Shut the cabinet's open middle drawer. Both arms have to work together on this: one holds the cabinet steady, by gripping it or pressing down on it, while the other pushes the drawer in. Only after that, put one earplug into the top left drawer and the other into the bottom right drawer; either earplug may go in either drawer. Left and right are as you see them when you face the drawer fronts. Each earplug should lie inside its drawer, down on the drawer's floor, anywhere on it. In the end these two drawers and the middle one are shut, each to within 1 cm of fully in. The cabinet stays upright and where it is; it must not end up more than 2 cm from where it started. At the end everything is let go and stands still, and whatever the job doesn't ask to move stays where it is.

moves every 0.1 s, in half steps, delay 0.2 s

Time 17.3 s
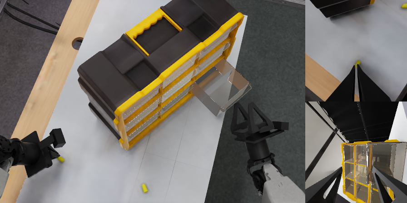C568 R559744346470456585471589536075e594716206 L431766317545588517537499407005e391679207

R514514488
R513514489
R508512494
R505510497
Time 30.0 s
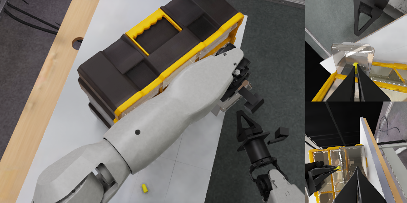C568 R559760347472504596493600493000e595713197 L547744357511598516426519435005e460688275

L503500510
L500498504
L497500504
L497500504
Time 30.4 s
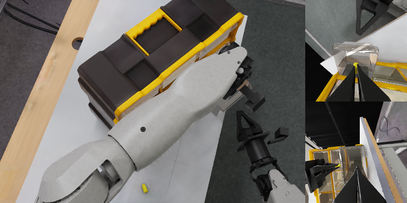C568 R559760347472504596493600493000e595713197 L548744358510598517426519436005e462687276

L496500504
L496500504
hold
hold
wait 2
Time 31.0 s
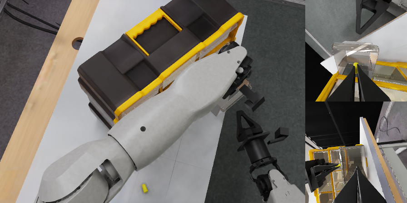C568 R559760347472504596493600493000e595713197 L547744359510598517425518436005e463687276

L502524504
L503546510498502501500
L503560505
L505560502496500502500
L507562496
L508560498496502502500
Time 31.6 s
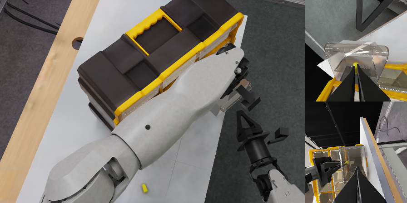C568 R559760347472504596493600493000e595713197 L547753361509598517425517437005e466688276

L505536497498502501512
L504512498498500501512
L504500498499500498507
hold
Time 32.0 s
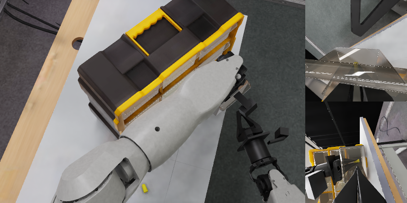C568 R559760347472504596493600493000e595713197 L548762361508599515424515437015e470689276

hold
hold
L498464496
L497428495502498499500
L501408497505498497500
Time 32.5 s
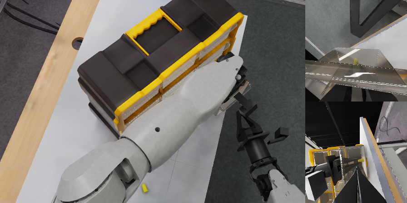C568 R559760347472504596493600493000e595713197 L548761360507599514423515438015e468689276

L493406504505496497500
L490448503
L492484502
L494502501
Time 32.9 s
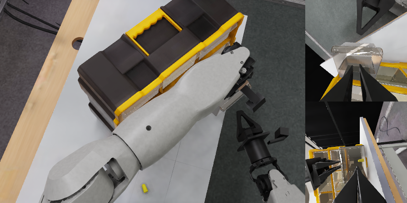C568 R559760347472504596493600493000e595713197 L548743360509598518424518437015e464687277

L497508495
L498506496
L499504498
L499502498
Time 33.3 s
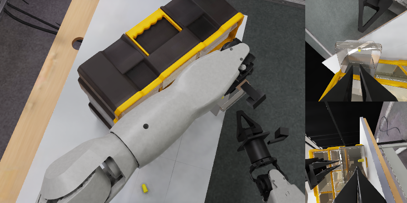C568 R559760347472504596493600493000e595713197 L548743360509598518424518437015e463686277

hold
R483500520 L481488480502502499521
R466500539 L464474464504506498521
R453496554 L446482453504506500512
R451494555 L439496454504504500500
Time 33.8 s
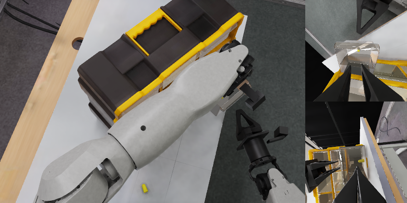C568 R557760350473505596493600493000e593714200 L546740357510598519423520439034e458687275

R457498553 L441508449504504498500
R458500550 L442514446
R457500553 L445514447502502499500
R457500553 L446512449504504498500
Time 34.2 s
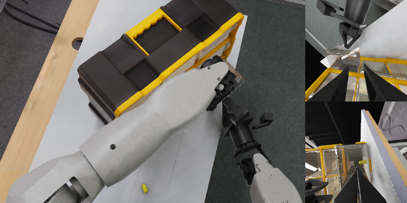C568 R547759362472504596493600494000e587717211 L533741345512597520422522441036e442690267

R456498551 L447512451
R456500551 L444516450502502499500
R463500543 L446518449501502497500
R470498535 L447518446500504496500
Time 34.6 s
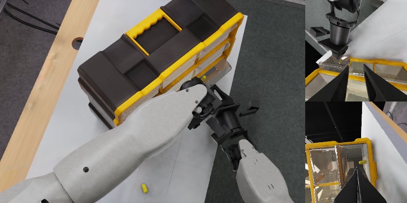C568 R539759370473504596493600494000e582719219 L525743337514597521422524443036e431691259

R484498517 L447520446
R494502505 L447520448498502496500
R496502500 L452522448497502495500
R496502500e516500505 L451522446495502494500
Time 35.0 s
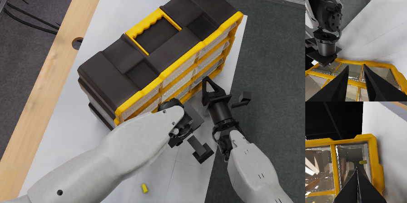C568 R536759374473504596493600494000e579719224 L514748326518596521422527444036e419691247

R496502500e516500505 L450524444495502494500
R493502499 L451524446494502492500e457496436
R496502500 L453524445491500491500e462496436
L456526443488500488500
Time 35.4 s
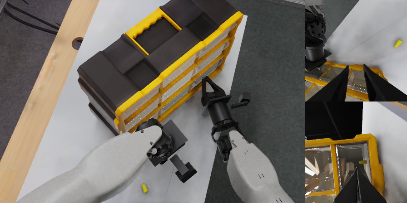C568 R536759374473504596493600494000e580719224 L505752315523596517422529444036e410690236

L458528443482500487500
L458528443479498486500
L459524449476494483500
L464524453473494482500
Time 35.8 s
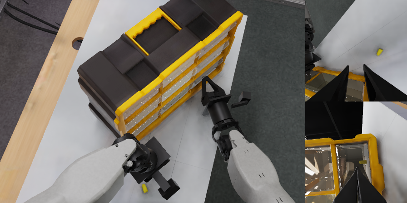C568 R536759375473504596493600494000e581719224 L499757305532595507425529440036e404688227

Re513500503 L475518472483496488500
Re513500503 L483514479481494489500
L487510478474492484500
L491504487483496488500
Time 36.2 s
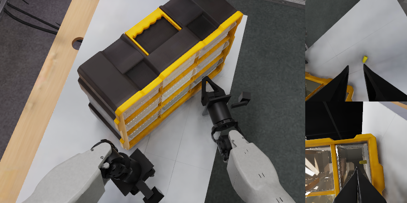C568 R536759375473504596492600494000e581719225 L493761297542591493431526432036e401686221

L488510490480494492500
L491510487471492487500
L496506496481494489500
L497508504481492494500
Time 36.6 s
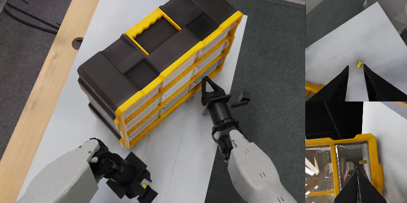C568 R536759375473504596493600494000e582719225 L491762293551583479437520425036e401687221

L505504502472490489500
L511504513475490490500
L505506520484492495500
L509502518487492495500
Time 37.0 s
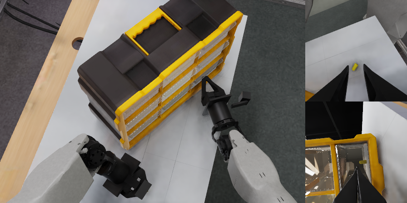C568 R536759375473504596493600494000e582719225 L491765292557576469444509418036e403688223

L511500522486492498500
L507500519490494498500
L507496514
L504496507
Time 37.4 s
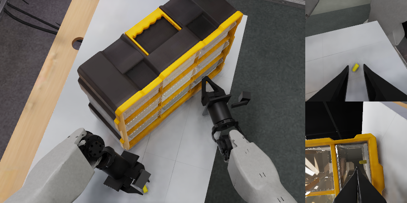C568 R536759375473504596493600494000e582719225 L492766294560571464448502415036e406690225

L503496505
L502496504
L503496505
L502496504
L502498504
hold
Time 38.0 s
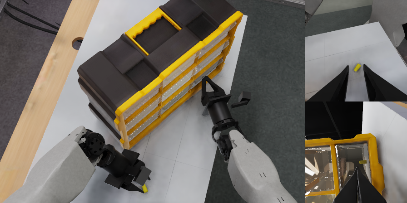C568 R536759375473504596493600494000e583719224 L492765295561571465448502414036e406691225

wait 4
R520500477 L498500496499486498500
R540500455 L496500493498472496500
R540500455 L496502487496476497500
R529482459505500497540 L488512475494478501500
R511452463513498498540 L494510483495474498500
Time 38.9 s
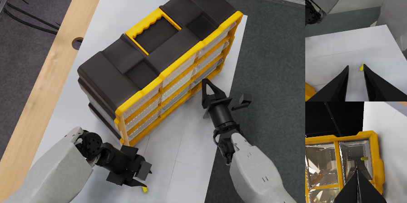C568 R537758369471504596492600494000e585719220 L493763297567570474460504408036e405690222

R503432470518498500540 L496504484496474497500
R496436469516496501530 L493504486497476499500
R494440461516496501516 L493504486496476497500
R497438457516498501506e505492455 L493504486495476498500
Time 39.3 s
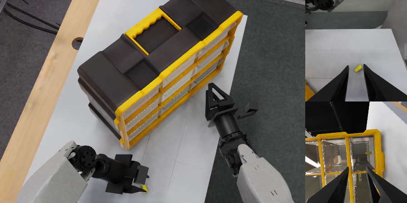C568 R537749362468497595492600501053e589717212 L492765295571569485478503403036e403690215

R502464468511500499500e498494465 L495506485496484500500
R494464470511500504500 L496506487497484499500
R482454464512498505500 L496504493496478497500
R478440460516498505500 L496502491495474498500
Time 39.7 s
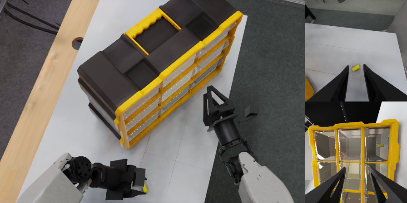C568 R534742354465490593492599508059e590716206 L492765294574567495492501400036e401689208

R487456473511500504500 L495506485496484500500
R487468473508502503500 L496506484496484500500
R480458468511502504500 L496504491496476500500
R479450466512500507500 L496500493496474500500
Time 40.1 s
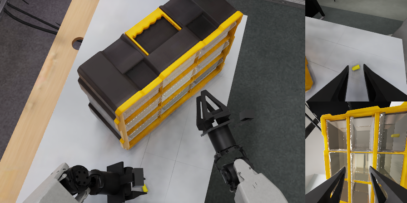C568 R528733348463482591489598515059e589715201 L492765294574567504507499400036e401689203

R469448464512498507500 L499506485493476499500
R470450466512500507500 L500506487493472499500
R474452470512502507500 L500506487495474498500e510506457
R471452472511500508500 L500504487496476500500e510506457
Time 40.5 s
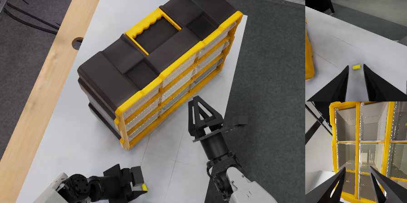C568 R520723341461473588485596522059e588714197 L491765295572567518527497404036e401689197

R468450471511500508500 L502508486494474501500
R471450474511500508500 L505504487493476499500
R489470487507502505500e513500505 L506504486495488498500e507504479
R488468488507502505500 L503504492496486500500
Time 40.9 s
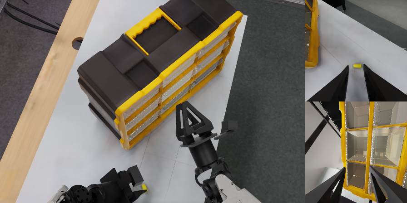C568 R512714334461466585479594528059e586713195 L490765294568567529544495410036e403690190

R497476495508500503500e528504515 L503502496498488501500e506504486
R508486503505502502500e534504523 L505498497e504502494
R494470496508500503500 L504502494497488499500
R498474496508500503500e521502516 L503502496496488500500e507504488
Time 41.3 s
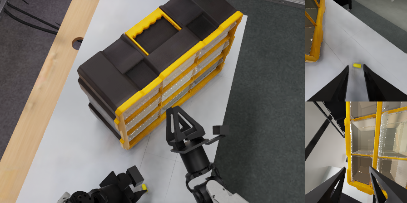C568 R507711331461463584476593529059e588713196 L490765295565568534550495414036e404691187

R504482500505502502500e528502520 L510504488e505504491
R491474495506500504500 L507502492497492499500
R502478499506502504500e520502519 L504500498498492501500e507504488
R492470493507500505500 L506502495496486500500
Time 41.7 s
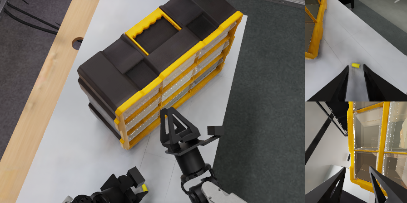C568 R504708329459461582474592531059e592714199 L490765295562569537557493418036e405691185

R477464485509496505500 L505504493496480500500
R492474493508500503500e512502514 L511502490497488499500e513506482
R493476495506500504500 L513504487495492498500
R503482501e520502522 L503504496496492500500e507504492
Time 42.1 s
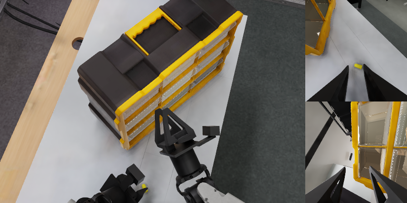C568 R500703327459457580470590533059e594715202 L490765295558569543565493424036e407693182

R503480501505500502500 L504500498498490501500
R505484502507500501500 L503500496
R508488503 L508502494494482501500
R508494503 L508504498492468502500
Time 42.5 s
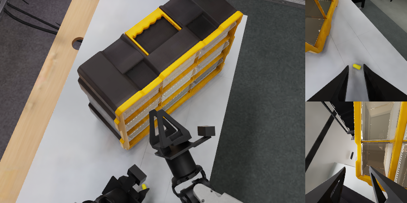C568 R498701326458455579469589534059e596715204 L490765295555570545569492428036e410694180

R511496504 L520502495490464503500
R511494504 L525506488487464502500
R508496503 L526506489487464502500
R505498502 L521504494488462504500
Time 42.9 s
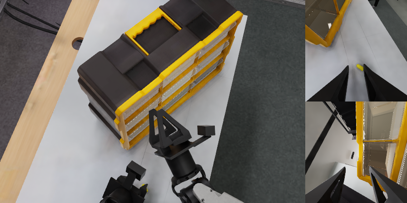C568 R498701326458454578469588535059e596715205 L490766296539575553585492448036e419699175

R503498501 L521502497488464504500
L522500496486464503500e589534481
L521502494484464504500e589530487
L516500496485466505500
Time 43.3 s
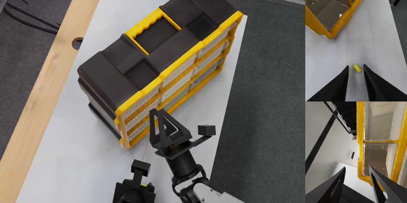C568 R498700326458454578469588535059e596715205 L491767297519582554597494475036e437706169

L511496499485466505500
L512496492482464504500
L512496488481468503500
L506494486481468503500
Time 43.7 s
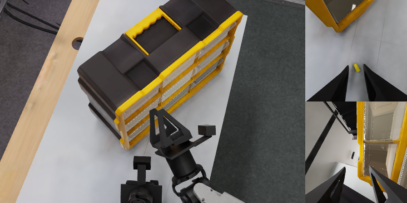C568 R498700326459454578469588535059e596715205 L491766297502587549600499498036e455711168

L505492493487478502500
L502494499494492501500
L496498502
hold
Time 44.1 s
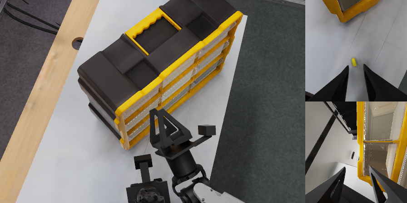C568 R498700326459454578469588535059e596715205 L492766294493592539599501516036e467714168

hold
hold
hold
hold
